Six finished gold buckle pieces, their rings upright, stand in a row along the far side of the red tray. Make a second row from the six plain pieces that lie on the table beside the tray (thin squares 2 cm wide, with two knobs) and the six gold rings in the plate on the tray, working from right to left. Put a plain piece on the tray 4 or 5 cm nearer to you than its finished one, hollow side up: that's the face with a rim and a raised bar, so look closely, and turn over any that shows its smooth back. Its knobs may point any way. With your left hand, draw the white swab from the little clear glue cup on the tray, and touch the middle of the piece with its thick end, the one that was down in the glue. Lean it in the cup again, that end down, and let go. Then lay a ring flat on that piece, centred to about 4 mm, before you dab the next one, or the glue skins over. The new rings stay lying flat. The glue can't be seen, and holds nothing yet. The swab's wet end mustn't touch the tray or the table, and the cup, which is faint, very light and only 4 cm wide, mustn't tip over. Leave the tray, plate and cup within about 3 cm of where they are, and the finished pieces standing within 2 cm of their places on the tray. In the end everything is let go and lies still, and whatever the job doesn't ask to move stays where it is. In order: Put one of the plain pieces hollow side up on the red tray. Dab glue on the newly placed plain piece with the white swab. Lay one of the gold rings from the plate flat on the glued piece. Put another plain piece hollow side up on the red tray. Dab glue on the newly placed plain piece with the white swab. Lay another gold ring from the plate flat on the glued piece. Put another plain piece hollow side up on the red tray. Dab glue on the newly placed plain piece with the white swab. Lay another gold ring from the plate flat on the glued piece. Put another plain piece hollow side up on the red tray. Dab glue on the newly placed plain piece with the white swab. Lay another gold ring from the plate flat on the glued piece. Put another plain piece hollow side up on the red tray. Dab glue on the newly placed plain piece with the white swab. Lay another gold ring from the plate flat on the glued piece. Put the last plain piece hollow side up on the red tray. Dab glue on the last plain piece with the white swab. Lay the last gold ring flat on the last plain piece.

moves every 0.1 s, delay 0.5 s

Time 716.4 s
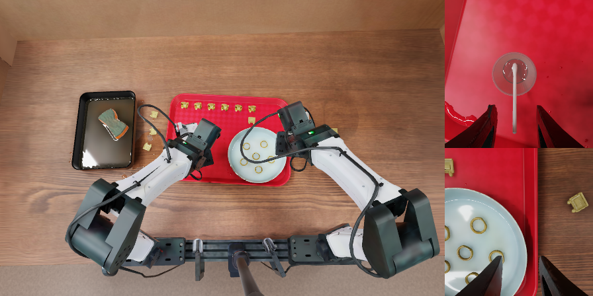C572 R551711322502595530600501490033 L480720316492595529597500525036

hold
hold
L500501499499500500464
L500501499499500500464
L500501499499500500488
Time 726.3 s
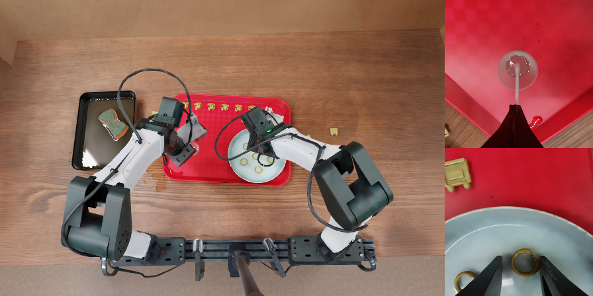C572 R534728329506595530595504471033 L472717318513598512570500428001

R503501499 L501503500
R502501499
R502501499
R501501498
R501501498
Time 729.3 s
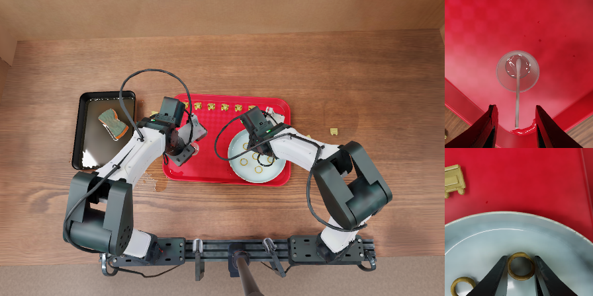C572 R535728330508595531595502469024 L472718318512599510570499428035

R492426516506497500490 L496457496513500492500
R486415529504494495490 L492472494516500489500
R473434554504486498490 L492498489512501493500
R469463567504480500490 L495518483506503498500
R477515554499481500490 L499519485502503500500
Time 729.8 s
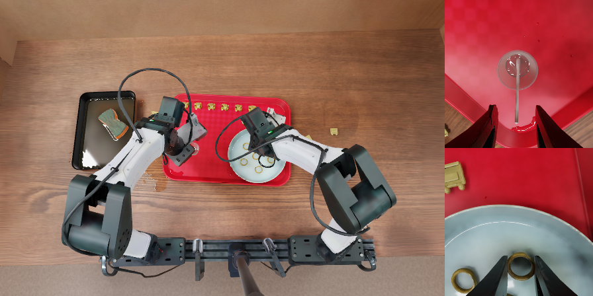C572 R536723327508595531595502469024 L472713317513598512570500428035

R488547538497485501490 L498511487
R494543526499490503490 L499503491
R498533516499492502490 L499501493
R502518508498495500490 L499502493
R504509507 L499502492
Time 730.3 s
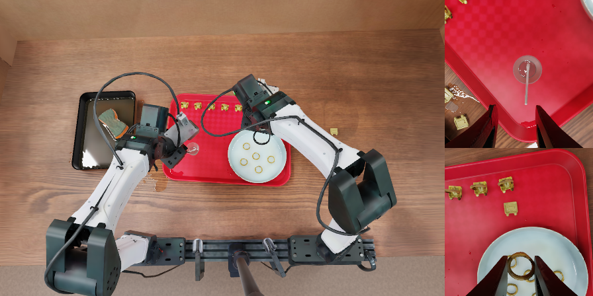C572 R527706341505595531599500484024 L470709318521593530571507430035

R505503507 L499502494
R505501508 L500501496
R506501508 L500501498
R506501508
R504500507
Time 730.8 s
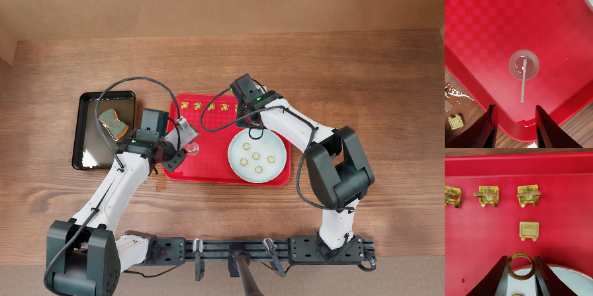C572 R523718346500596529600503493024 L469709316521593530570507429035

R501499506
R498497505
R498496505
R498495505
R498495505
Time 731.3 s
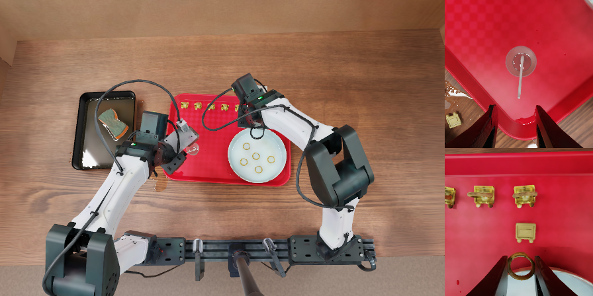C572 R525720347500596528600502493024 L469709316521593530570507429035

R498496504
R499498502
hold
hold
hold
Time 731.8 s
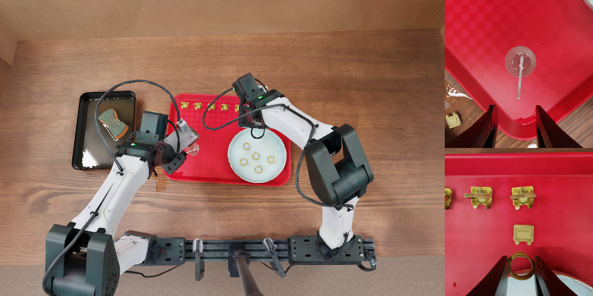C572 R525719347500596529600502494024 L469709315521593530570507429035

R501508503501500499490
R502515506501500497490
R505521506501500495490
R507523505500501494490
R507518505501500494490
R507515504501500495490
R505509502501500496490
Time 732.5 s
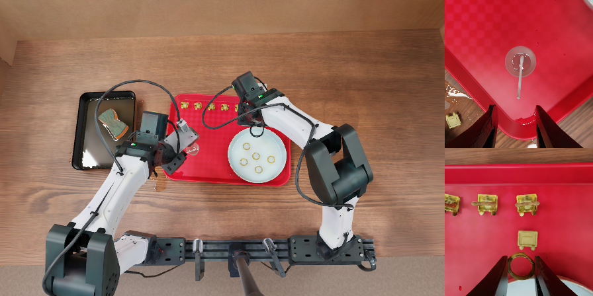C572 R524720349499595531600503494024 L469709315521593530570507429035

R505505500500500497490
R505503499
R504502499
R504502499
R503502499
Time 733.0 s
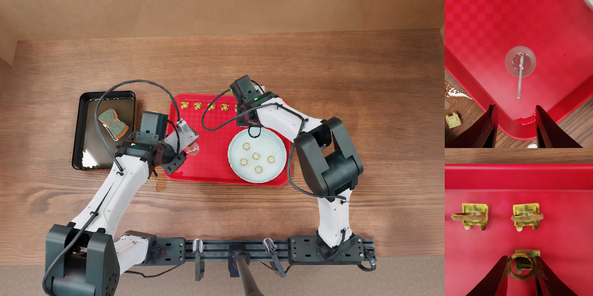C572 R525727352503595532600499494024 L469709315521593530570507429035

R503502498
R503502498
R502501498
R501502498
R501502498
R501502498
R501502498
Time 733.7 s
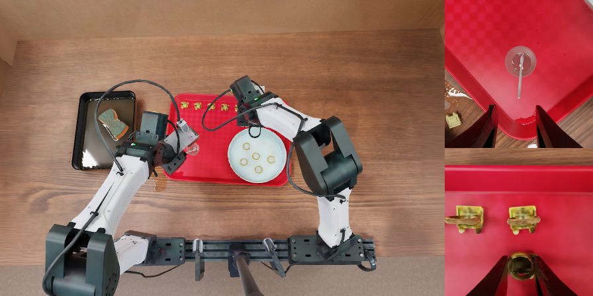C572 R525727352504595532600497494024 L469709315521593530570507429035

R501502498
R501502498
R501502498
R501501498
R501502498
R501502498
R501501498
R501501498
R501501498
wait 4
R500500500500500500514
R499500500500500500512
R500500500500500500507
